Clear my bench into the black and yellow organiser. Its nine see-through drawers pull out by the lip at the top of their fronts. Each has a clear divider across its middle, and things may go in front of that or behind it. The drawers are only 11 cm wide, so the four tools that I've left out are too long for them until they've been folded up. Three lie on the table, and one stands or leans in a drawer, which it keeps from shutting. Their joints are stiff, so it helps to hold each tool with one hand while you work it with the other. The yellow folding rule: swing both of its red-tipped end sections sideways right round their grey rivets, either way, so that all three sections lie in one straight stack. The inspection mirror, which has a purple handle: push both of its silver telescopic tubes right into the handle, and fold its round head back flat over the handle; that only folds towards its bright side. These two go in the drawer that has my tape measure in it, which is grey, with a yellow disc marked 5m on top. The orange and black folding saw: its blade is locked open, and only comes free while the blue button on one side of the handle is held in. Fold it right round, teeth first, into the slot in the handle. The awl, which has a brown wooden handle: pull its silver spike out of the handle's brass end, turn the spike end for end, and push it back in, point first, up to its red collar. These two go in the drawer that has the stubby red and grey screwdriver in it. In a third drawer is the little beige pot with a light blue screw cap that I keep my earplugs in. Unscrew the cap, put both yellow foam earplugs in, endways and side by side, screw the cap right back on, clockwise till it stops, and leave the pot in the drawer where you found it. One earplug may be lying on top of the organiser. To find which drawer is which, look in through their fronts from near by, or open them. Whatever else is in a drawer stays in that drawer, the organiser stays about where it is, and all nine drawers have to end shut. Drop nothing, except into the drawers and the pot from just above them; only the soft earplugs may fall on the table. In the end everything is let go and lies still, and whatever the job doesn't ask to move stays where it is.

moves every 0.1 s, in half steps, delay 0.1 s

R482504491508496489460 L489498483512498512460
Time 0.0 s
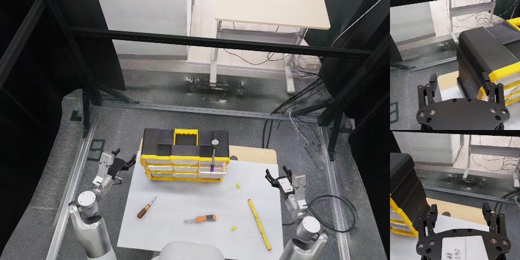C561 R588754343480526594598502521070e572780220 L432755360535530589593502463070e425779236

R465510481519492477460 L477496469522496523460
R451518473520488473471 L471502458524496527471
R451522471518488473490 L469502458525496529490
R453520473518490473500 L469504456525494529500
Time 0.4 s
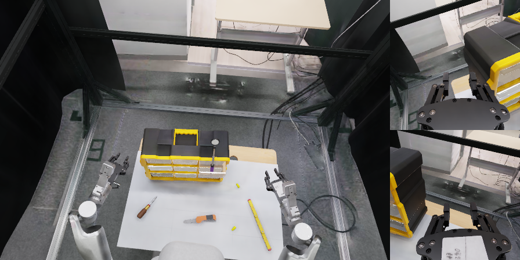C561 R582755340477517596595483526032e568779212 L428753355529520594592522467032e427778226

R453520473518490475500 L471502456526494526500
R451518473518488475500e496478438 L471504458524494527500
R453518473520490473500e503476441 L469504458524494527500
R453522473518488471500 L469502458524496527500e502470435
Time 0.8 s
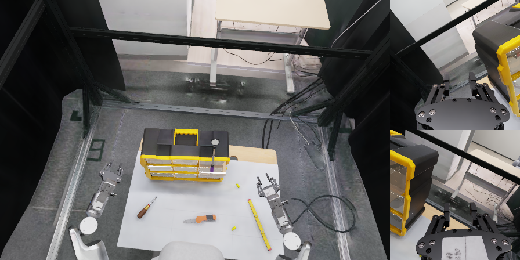C561 R574757335473508596589463528031e564777201 L423752348524507597587543475031e432776214

R451524473518488473500 L467506459524494527500e494468438
R456522475518490475500 L471510458523496529500
R456522475518490475500 L473510460522496527500
R460526474518488473500e512482472 L478516463522496527500
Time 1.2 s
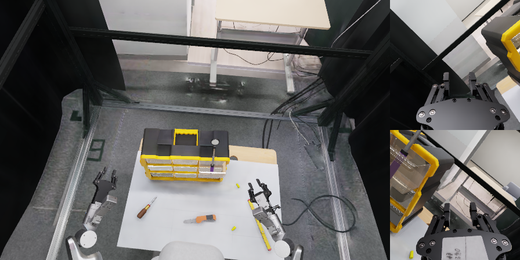C561 R564760330466499594574439526031e564773192 L418751339522491597574566490031e433770202

R461532474518488473500e516482475 L486522464522498527500e493480471
R463542473516486473500 L504542463516508526500e473476472
R467548473514486474500 L526562461507520529500
R483534482508492485500 L517546477501514518500
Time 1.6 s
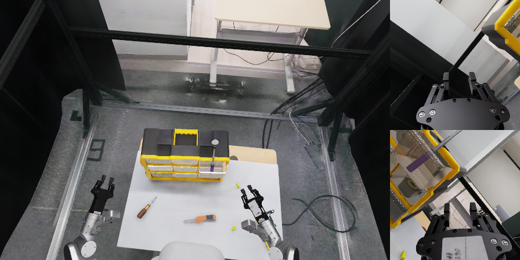C561 R556766324457494590558422522031e565770189 L418755331528481594559581499031e432767197

R485532484508494487500 L517542481502512516500
R479538479513490478500 L529550475505516521500
R483536482507492483500e504498497 L521546480505512517500e484494499
R485534484508492485500 L521544480505512517500e482494499
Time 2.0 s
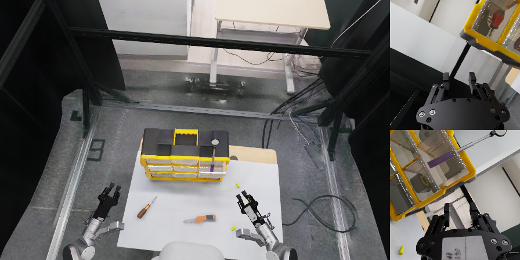C561 R552773321450494587545413519031e564770188 L423765327541483590546589496031e431767197

R478540477513488478500 L536556472506520523500
R483536482509492482500 L527548478505514517500
R486532486510494484500e514496498 L520542483505512517500e500506510
R483536480513490480500e526494498 L527548478507516521500e489502508
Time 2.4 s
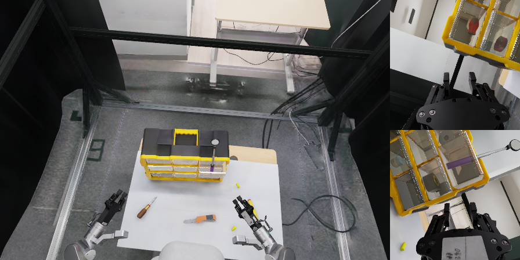C561 R549780317444495583531406515031e564770188 L429774322553487584532595495031e430767199

R480536479509488482500 L525544478505514517500
R483534482509492482500 L525542480504514516500
R481532483511492482500e532490497 L529544479505514519500e469490497
R483530484510492484500e548486495 L527546478503514518500
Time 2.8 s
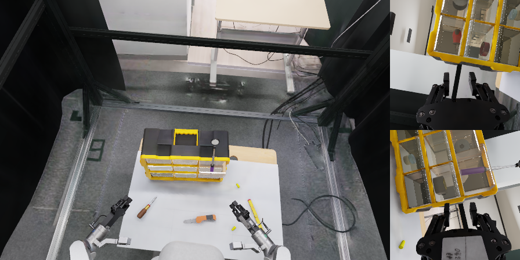C561 R545786313438496579517402508031e567770188 L434783318562491578517598497031e428767200

R488524486502492490500 L516526485502508510500
R490518489503494493500 L513520490501506508500e456478493
R490518489505496491500 L515522490502508510500e442470491
R491518491505496491500e532488499 L518530483500510510500
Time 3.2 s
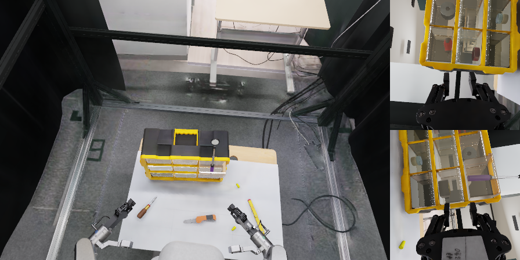C561 R543791311435498576509400504031e573768188 L438788315567495574509600499031e422765199

R493512491503496493500e536486498 L514524488501508508500
R492514489501496494500 L511518490501506506500e455474499
R493512493501496496500 L507514493e449470500
R493510495503498495500 L510516488499506504500
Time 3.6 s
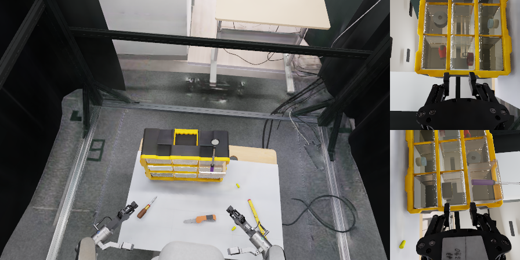C561 R542793310433499574504400502031e577766188 L440792314571497571504600500031e414761199

R495508497503498495500 L509514491499504504500
R495508495501498496500 L507512493501504506500
R497508494 L507510493e470482505
R497504496 L504506497e472482504
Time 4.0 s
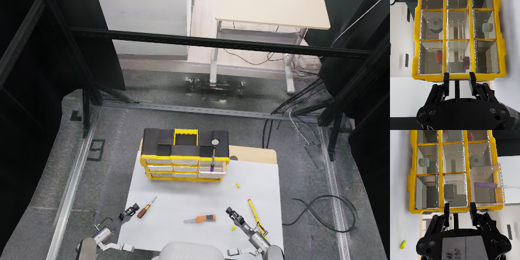C561 R541795309432500573500400500031e578766188 L441794312572499569500600501031e410758199

Re510496502 L503508495
Re510496502 L502504498
hold
hold
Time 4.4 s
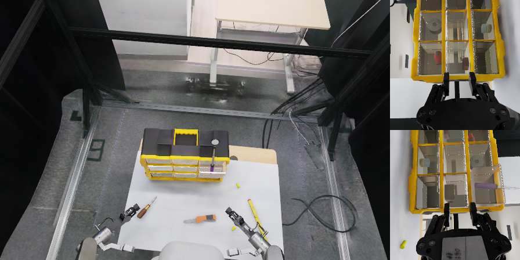C561 R541795309432500573500400500031e579766188 L442795312573500568500600500031e407756199

hold
R493484505489498508492 L515504492487500494500
R486468512476498518492 L530508485474500488500
R482454517473498520495 L537506480469500485500
R482454517471498521500e527494506 L537506480469498485500e483470482
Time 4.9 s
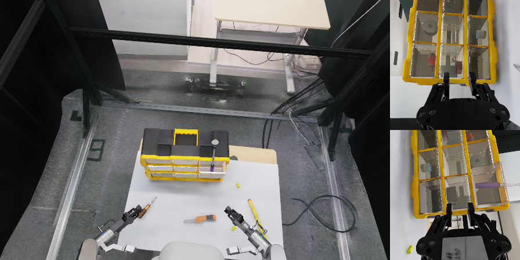C561 R539792310431503572509401513024e579766188 L445796310573504568506599488031e408755197

R484452517471496521500e544488511 L537506480469498485500e468462489
R480458513471494519500 L544514473467504485500
R480458515473496520500 L543510475469502485500
R478458514473496520500 L541508479469500485500
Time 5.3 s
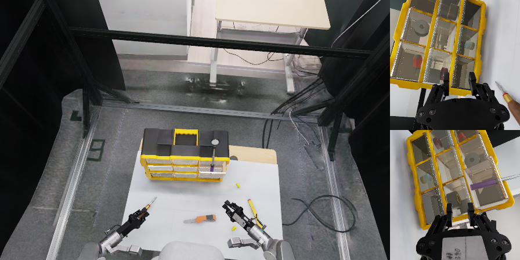C561 R536783314430508571525409534024e585764190 L452798307573511568517592466031e405750194

R478458514473494518500 L543508479469502485500
R478454514473494518500 L543510477469502485500
R480454515473496520500 L541508477469502485500
R480456515471496521500 L543508477467500485500
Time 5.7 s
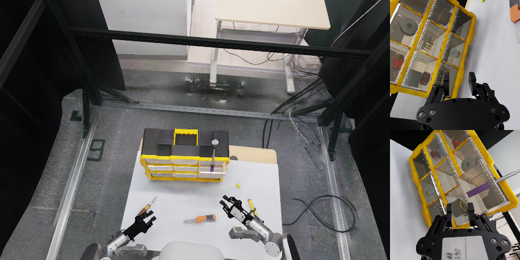C561 R533775317427512567537424553024e592763194 L460800303574518565528580447031e402746194

R483458519471496521500 L543504479470500487500
R485458521473496520500 L543502479469502485500
R488460528473494518500 L541500479469502485500
R491458536472490516500 L543498479469502485500
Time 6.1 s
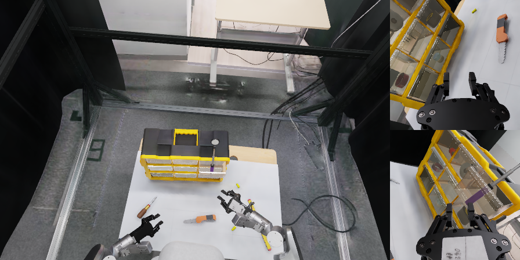C561 R530768320423514563546445570024e596764202 L468801300576524561536562430031e399743195

R499460547472490516500 L546492481469502485500
R502464552472490516500 L544490481469502485500
R502466554472490516500 L544488483469504485500
R502464554472492516500 L544488483469504485500
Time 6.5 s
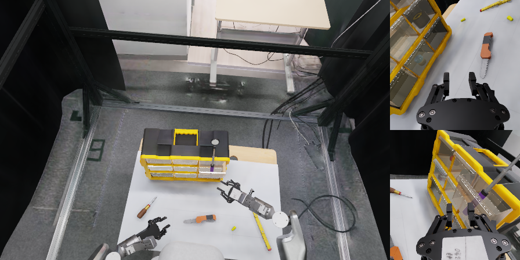C561 R529762329417517553547469583024e599767217 L476801296579529554541540418031e396742197

R502464554473492518500 L544484485472502486500
R500464553473490518500 L544484485470502487500
R502464554471490519500 L544482485469502485500
R502462554471490519500 L543482487471502484500
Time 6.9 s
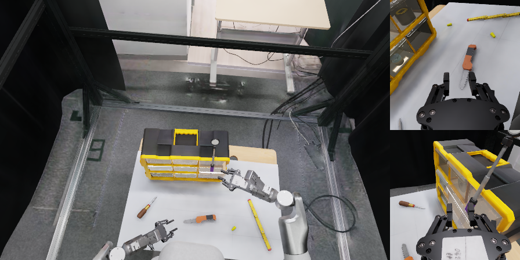C561 R530756339412517544544495590024e599767233 L484799293582532546544516411031e395742199

R501474534485496510500 L527488494484502490500
R499476531487496510500 L523488494487502492500
R499480531482494513500 L525490492482502491500
R501476534482494513500 L527488492482502491500
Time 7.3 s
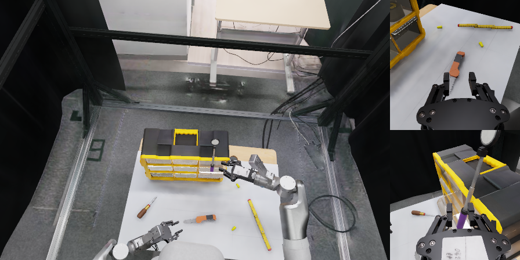C561 R530752346409515538540512591024e598765245 L490797290585533541544499410031e395744201

R499484520491496507500e509482529 L518492497491500493500
R498486514493496505500e512480522 L516492498493500495500
R500492516490498504500 L514492498491500495500
R500488516491498505500 L514490498491500495500
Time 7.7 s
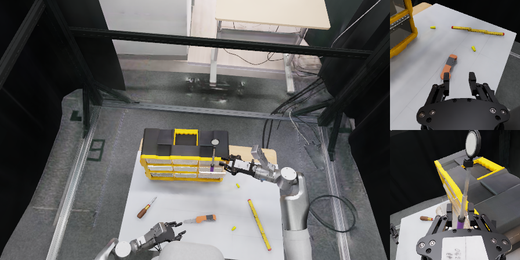C561 R530749350407513534536521591024e599763251 L493796289586533538543490410031e395746201

R498488512493496505500 L512492498493500495500
R498490510495496505500 L512494498493502495500
R498490510495498505500e509484517 L512494498493502495500
R498490510493498505500e512482514 L510494498495500497500
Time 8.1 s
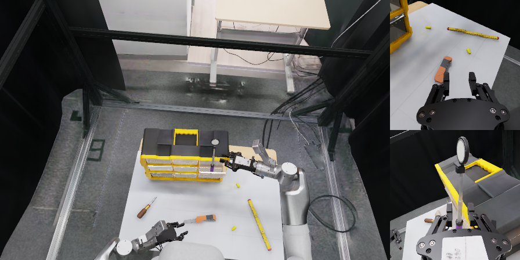C561 R530747353406511532534529590024e598761255 L495795288588532535542483411031e396747202

R502494512494498501500 L510496498495500497500
R501496508 L506496501
L502496502
hold
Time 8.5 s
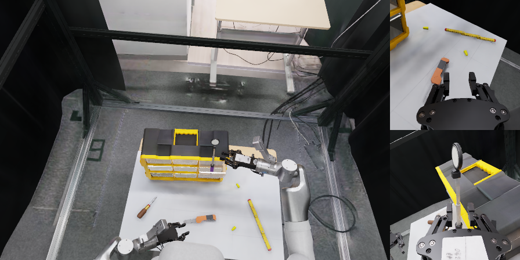C561 R531746355406511531533532589024e600759258 L497795288588532534542479412031e396748203

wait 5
R483500505
R467500509
R457502513
R455502513
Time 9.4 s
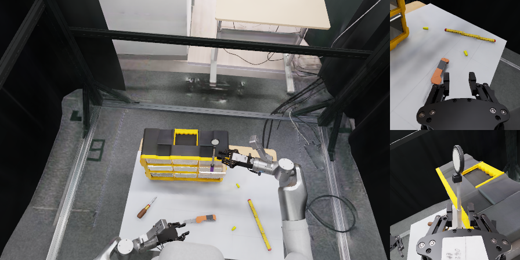C561 R526746356405511531532532589024e598759259 L497794288588532534542479412031e396748203

R469502509
R483502505
R493504505
R491504505
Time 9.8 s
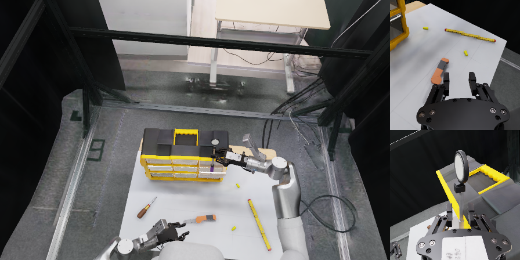C561 R521746357405511530532532589024e595760261 L497794288588532534542479412031e396748203

R495502505500502500476
R498500502502502500476
R500500500502500500486
R500500500500500500495
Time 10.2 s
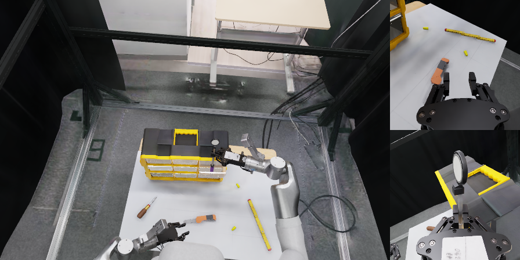C561 R520747358405511531532532589006e594761262 L497794288588532534542479412031e396748203

R502500500500500500495
R502500500500500500495
R500466502
R501434504
R503408506
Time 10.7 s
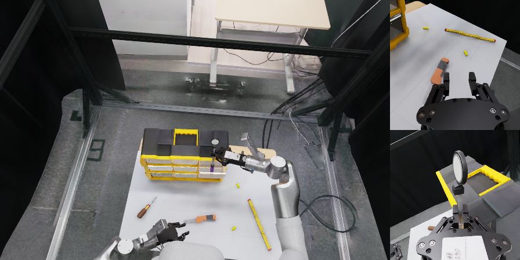C561 R520744358405511530532533589006e594760263 L497794288588532534542479412031e396748203

R503408506
R501408506
R501410506
R501442504
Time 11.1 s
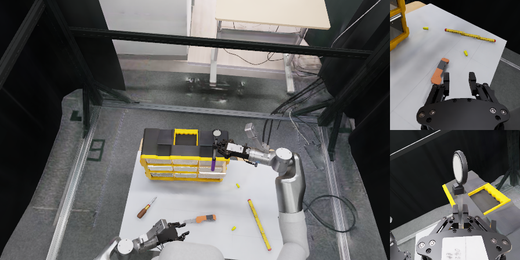C561 R520727359405511530532533589006e595755268 L497794288588532534542479412031e396748203

R500476502
hold
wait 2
R496510472495502507495 L498498502502500498500
R491522445490504514495 L494498503504502497500
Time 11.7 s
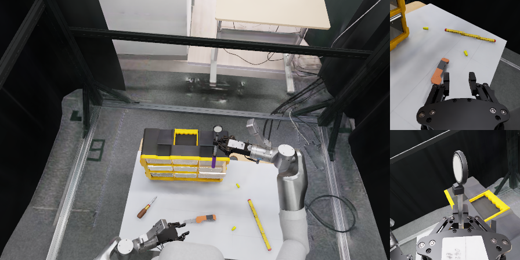C561 R520722358405510531532533589006e594754269 L497794288589531534542479411031e396748203

R490532435488504514495 L491500505504502497500
R492532434488502514495 L489502506506502497500
R492532433488502516495 L490502504506504499500
R490534437488504516495e496540420 L490502504504504499500
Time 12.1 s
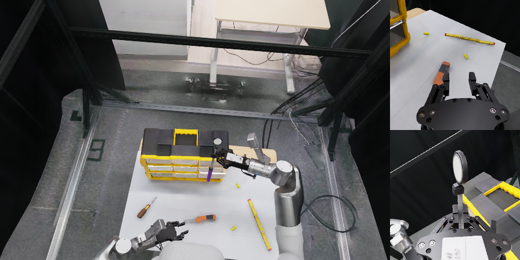C561 R518727346405503532530542585006e592764257 L496793289590527534540482410031e396748203

R489540441493506509495e503532415 L491500505504502497500
R491550443496510503495 L489502506506502497500
R491546445498510502495 L490502504506504499500
R490550447500510498495 L494502503
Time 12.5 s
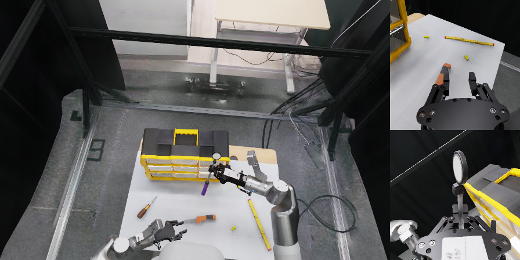C561 R516734335407498537532547582006e591771241 L494792290591524533537484409031e395748204

R490554449503510495495e502506411
R490556451503510495495e502502411
R490560451501512494495 L504506497496498501500
R488558449501512494495 L507508495494496503500
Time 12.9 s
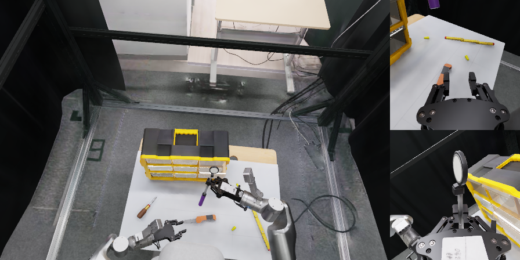C561 R514744325410499544539544581006e590773224 L494792290591524533537485408031e395748204

R488554449501510494495 L511504492494496503500
R488556449501512494495 L513502492494498503500
R488556449501512496495 L513504492494498503500
R488552449501510496495 L513504492494498503500
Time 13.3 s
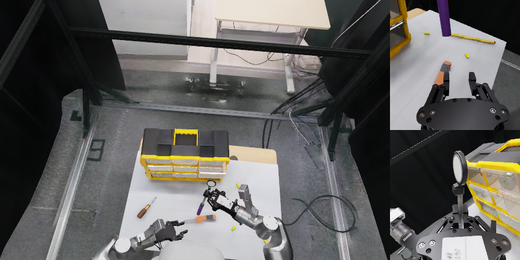C561 R512755316415502552548540578006e588771208 L495794290590528534539482410031e396748204

R491536467 L509502495
R492528473500504498495 L509500495
R494526477502506498495 L508502497498498500500
R494526475 L508502497
